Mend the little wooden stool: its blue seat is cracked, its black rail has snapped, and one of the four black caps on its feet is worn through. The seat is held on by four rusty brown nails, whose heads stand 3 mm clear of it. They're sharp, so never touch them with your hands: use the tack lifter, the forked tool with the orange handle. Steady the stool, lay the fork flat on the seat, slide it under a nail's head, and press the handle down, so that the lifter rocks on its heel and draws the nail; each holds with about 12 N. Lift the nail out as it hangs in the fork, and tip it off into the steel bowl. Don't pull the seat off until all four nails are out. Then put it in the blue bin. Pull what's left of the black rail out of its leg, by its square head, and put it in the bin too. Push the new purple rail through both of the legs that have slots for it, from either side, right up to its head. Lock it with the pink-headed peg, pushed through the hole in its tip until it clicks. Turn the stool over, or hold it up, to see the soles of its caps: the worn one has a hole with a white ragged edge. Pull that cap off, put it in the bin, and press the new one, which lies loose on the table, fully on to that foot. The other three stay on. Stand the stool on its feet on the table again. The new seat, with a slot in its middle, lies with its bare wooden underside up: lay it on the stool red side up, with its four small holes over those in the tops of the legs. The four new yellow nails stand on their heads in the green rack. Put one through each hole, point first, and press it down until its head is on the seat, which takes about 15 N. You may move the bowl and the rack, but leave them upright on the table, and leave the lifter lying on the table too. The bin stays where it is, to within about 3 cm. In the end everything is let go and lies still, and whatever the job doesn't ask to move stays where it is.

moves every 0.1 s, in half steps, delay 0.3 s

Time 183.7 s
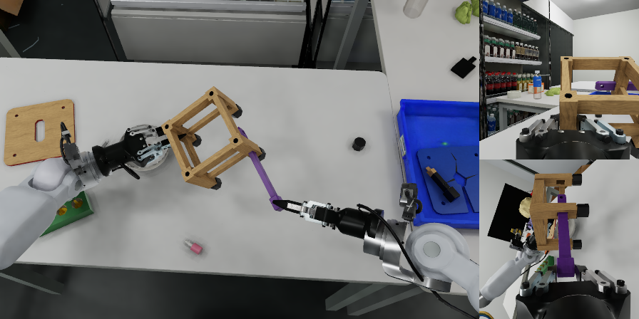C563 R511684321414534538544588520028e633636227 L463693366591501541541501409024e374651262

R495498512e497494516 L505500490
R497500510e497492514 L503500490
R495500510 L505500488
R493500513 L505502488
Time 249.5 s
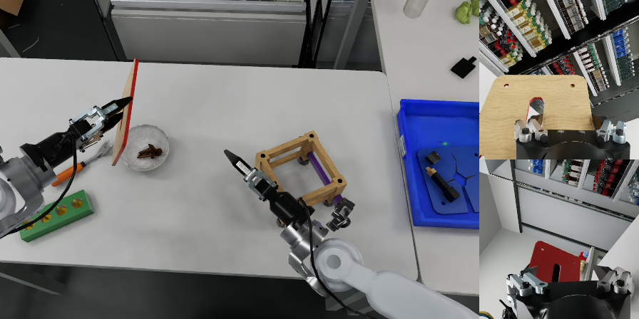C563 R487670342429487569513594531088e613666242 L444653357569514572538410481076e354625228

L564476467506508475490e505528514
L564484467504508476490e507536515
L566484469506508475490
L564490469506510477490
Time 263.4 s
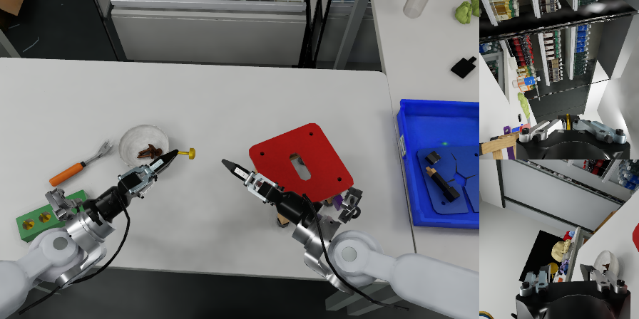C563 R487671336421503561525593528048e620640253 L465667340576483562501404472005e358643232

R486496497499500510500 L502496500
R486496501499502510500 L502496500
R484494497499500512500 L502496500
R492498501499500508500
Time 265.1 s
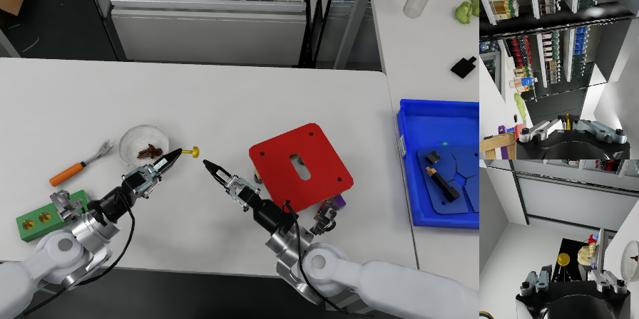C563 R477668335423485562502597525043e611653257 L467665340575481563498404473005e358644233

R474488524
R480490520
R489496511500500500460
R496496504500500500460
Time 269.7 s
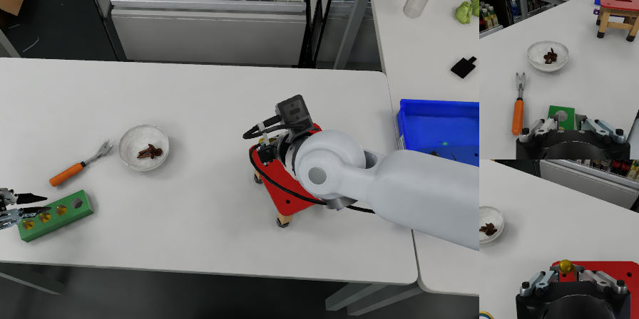C563 R506682353476581554591498542022e604602273 L390701325564568536552495415025e352616218

L496520500
L502518500
Re488466499 L502518502
Re486460499 L500518502
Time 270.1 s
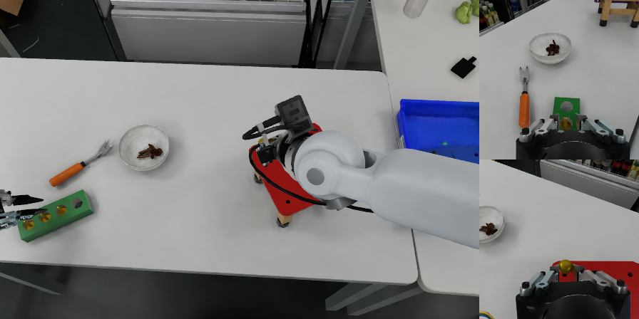C563 R506683353476581554591499542022e602598273 L388704325561570537551501414025e352616218

R504498502 L500518502
L500512500
L498508498
Re492482499 L496504498
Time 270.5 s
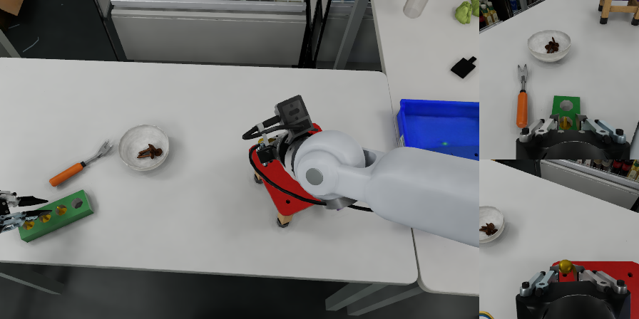C563 R506683353476581554591498542022e601595273 L389707326561570537551501414025e352618219

Re492484501 L496504498
L496504498
L496504498
hold
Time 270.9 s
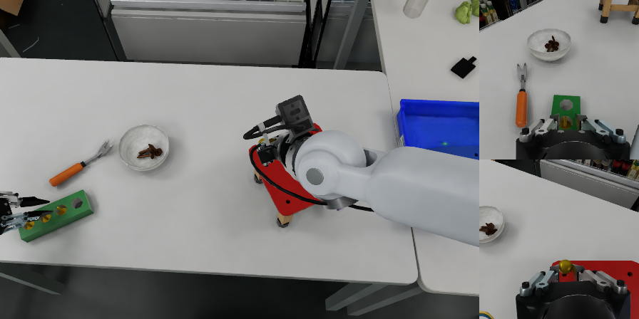C563 R506683353476581554591499542022e601593273 L389708326561570537551501414025e352618220

hold
hold
hold
hold
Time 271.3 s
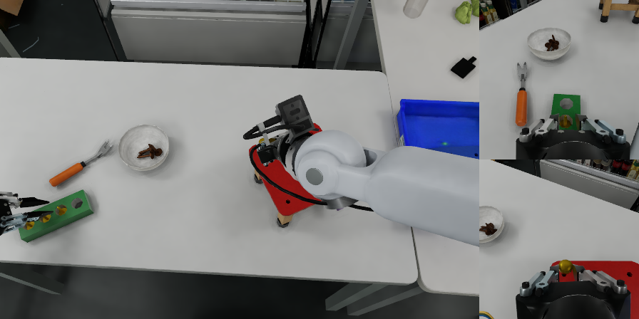C563 R506683353476581554591499542022e600593273 L389709326561570537551500414025e352618220

R498504502
R496508504
R498512504498500500490
R500514504
R502520504e490494505
R502526502e490494505
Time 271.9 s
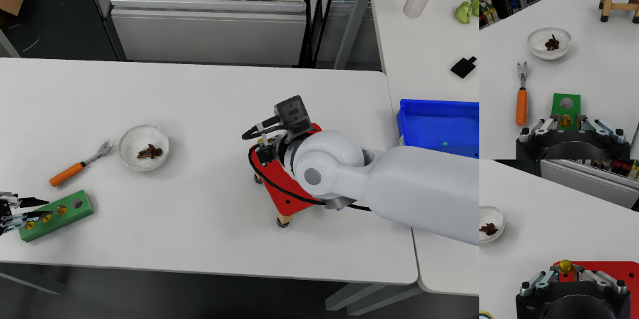C563 R505683353476581554591499542022e600593273 L388709326561571537551501414025e352618220

R506530502
R508542497
R513552489
R518562476492500495490
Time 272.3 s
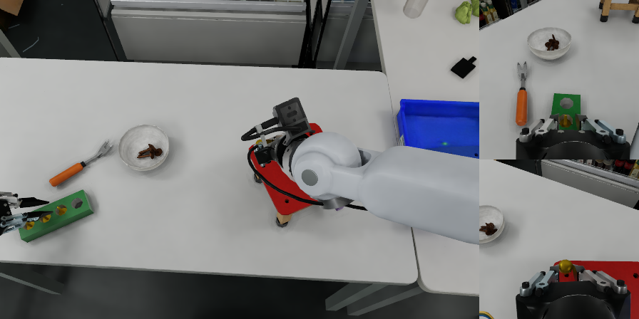C563 R504686354475580554590500543022e598592274 L388709326561571537551501414025e352618220

R523570468487500493490
R527580462483498491490
R527578462483498491490
R529578460483500491490
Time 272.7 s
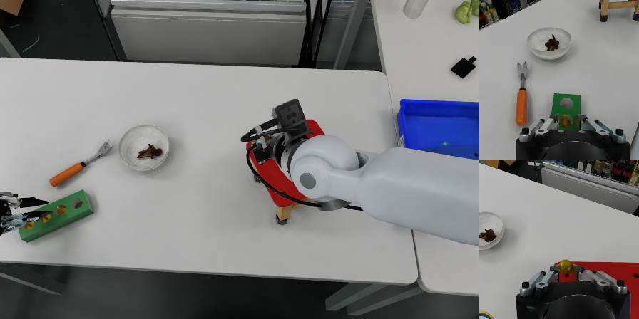C563 R503686356474578557591499542022e598594275 L388709326561571537551501414025e352618220

R525564464487500491514
R520550472489500493508
R520546474490500495506
R502496500
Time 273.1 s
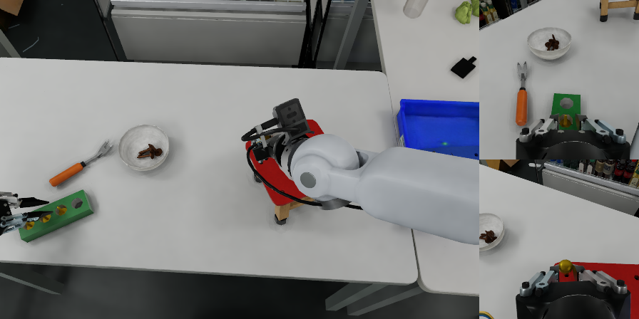C563 R503686357473577557590500543023e598594275 L388709326561571537551501414025e352618220

R504478498500500500495 L506512505
R506460496500500500495e505472488 L511526509
R502466502500500500480e501474490 L517534511
R502488504500500498483 L515534511
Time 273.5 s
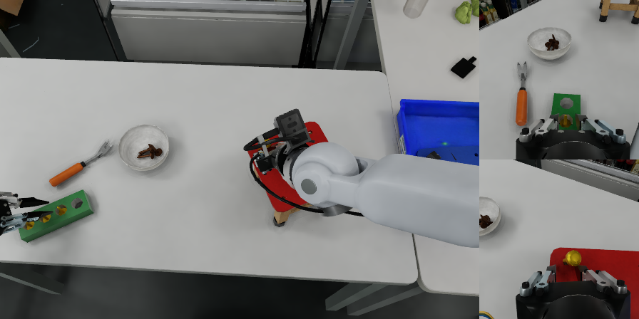C563 R506692353475581553590500543029e598595275 L388709326560571537551501414025e352619220

R502510502500500498488 L509520507500500498474
R502514502 L504506502500500498474
R506520498 L500500500500500500484
R507524493498500498500 L502500500500500500495
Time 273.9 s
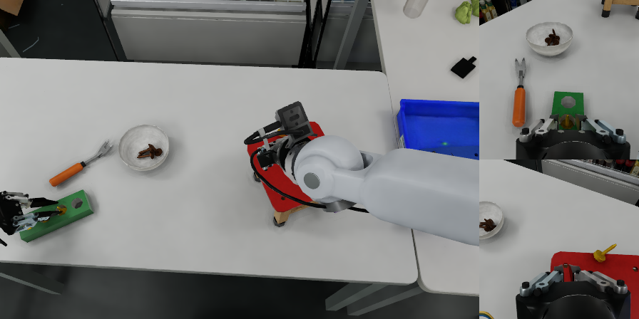C563 R505688353475581553590500543009e598591274 L391715328561570537551501414020e353623222

R509528489496500498500 L502478500500500500495
R511528489496500496500 L502456500500500498495
R511528489496500496500e494500502 L514434505497498492495
R511528489496500496500 L527430508495496486495
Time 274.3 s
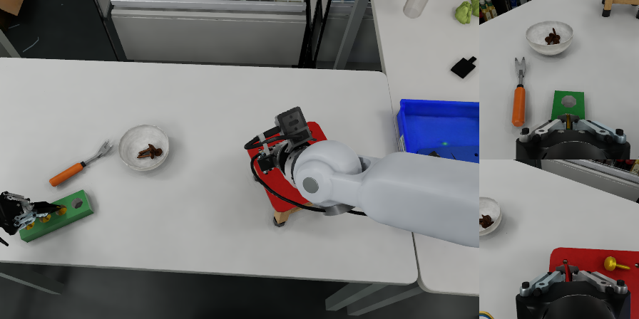C563 R506691352476581553590499543006e598593275 L391716328561570537551501414005e353623223

R511526489494500497500 L547442510492492477495
R511526487494500497500 L557458509488490471495
R511526487494500497500 L565468507485490467495
R513526487496500496500 L567466511487490467495
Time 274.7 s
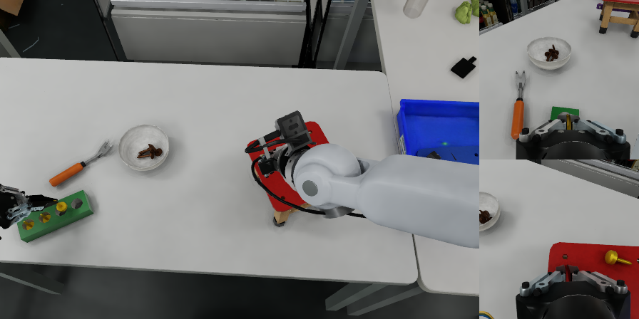C563 R507693351476582552590499543005e597593275 L395704329565567536554493416005e353620221

R507512493498500498500 L565468509487490467495
R502500500500500500500 L565470507485490467495
R498488506502502500500 L563474505483488469495
R495478512504502502500 L565472505485490469495
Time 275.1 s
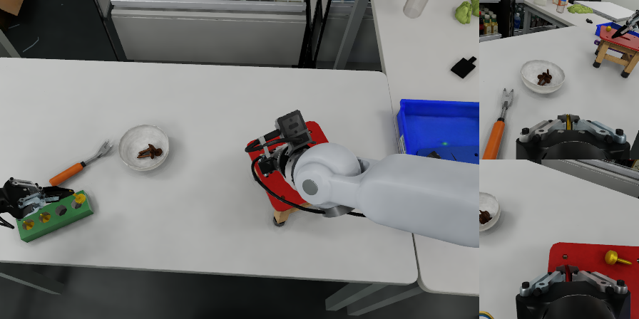C563 R507693351476582552590499543005e597593275 L407696331576554536556472422005e353622222

R493462511 L567472505485490467495
R494452504500500504500 L565472505485490467495
R488460497499502518500 L564472503485490467495
R481472491501504532500 L565472505485490469495
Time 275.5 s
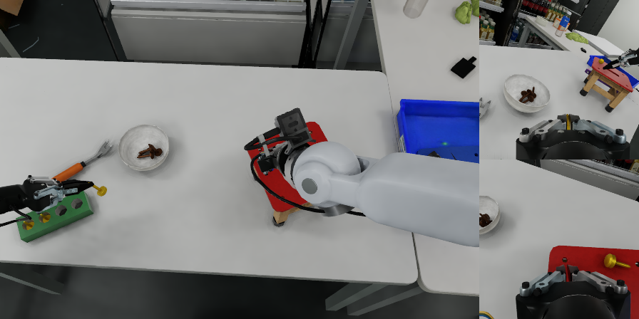C563 R506691352476582553590499543005e598592275 L419690333584538539554451431005e353625224

R481486484497506536505 L564474503486492471495
R476488482497504536505 L560474501486492471495
R477488484497504536507 L556476501488492471495
R479490484497506536505 L556478501488492473495
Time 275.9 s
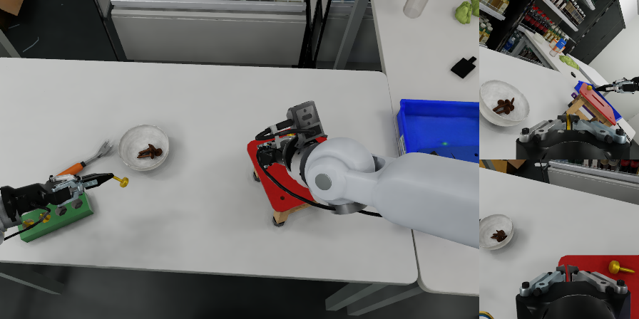C563 R503684351464577553590514541006e603593271 L431683335587523543546433442005e353627225

R479488484497506536506 L552478502488494475495
R476490482497506536500e534558477 L550476500490494477495
R479490484497506536505e530560479 L546478502490492479495
R476490482497504538500 L546480500490494479495e506530500
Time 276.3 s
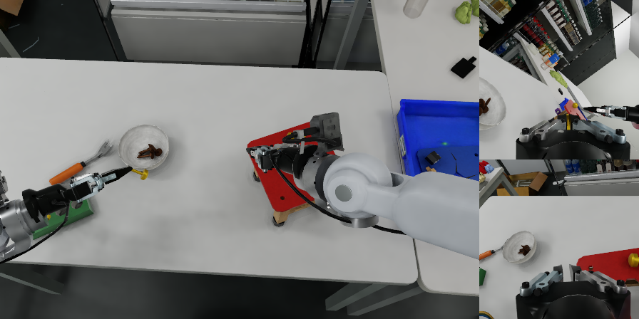C563 R497681348447566553585538537013e610601267 L442678336587509548535420452005e354630226

R479488484497504538506 L544480500492496479495e506532500
R479490484497506536500 L540476503492494479495
R479490486497506536506 L536478503492494481495
R479490484497506536500 L538480501493496483495
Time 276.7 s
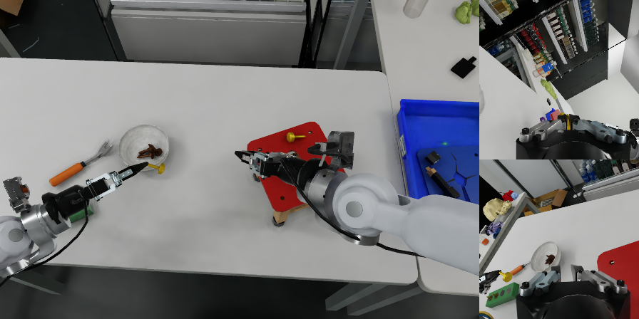C563 R493678345434552554574558534018e616610263 L449675337585501552526413459005e355634227

R481492486497506536505 L534482501493496483495
R479490484497504536500e503564488 L532480501495496482495
R481492486497506536506e501566488 L530482502495496484495
R483490487497506536500 L530482502495496486495
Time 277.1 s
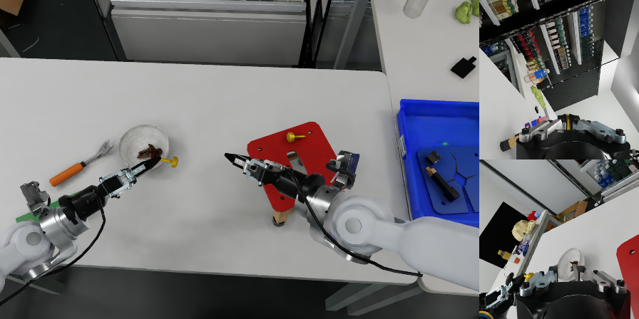C563 R488675342425534557557576531025e618619261 L456671339582492556515408465005e356638228

R481494486495504535505 L528484502495496486495
R481492488497506532500 L526484500495496486495
R489498493498504520500 L516488499497498492495
R489500493497502516500 L514488499498498494495
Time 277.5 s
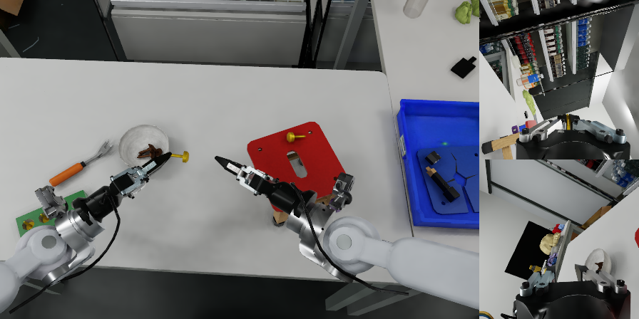C563 R483671338420511559533590528031e617632260 L462668340579486560505405470005e357643229

R492492497499504518500 L512490503497498492495
R487496493499502518500 L518488501497500492495
R494498498499502510500 L510492501
R496498500499502510506e493530493 L504492500
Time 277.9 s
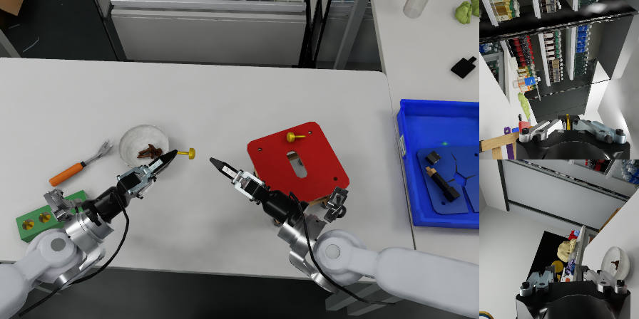C563 R480670337421498561518595526033e615639260 L465666340576483563501404473005e358645230

R492492497499502516506e489538493 L502492500
R489496493497502518500 L502494500
R494498497499502510500 L502494500
L500494502
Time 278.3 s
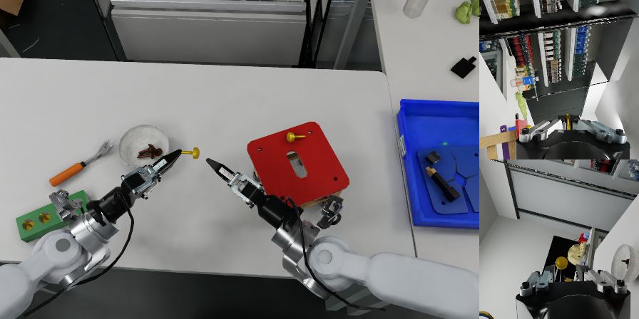C563 R478668335422491562509596525036e613644260 L466666340576482563498403474005e359647230

L500496500
hold
hold
hold
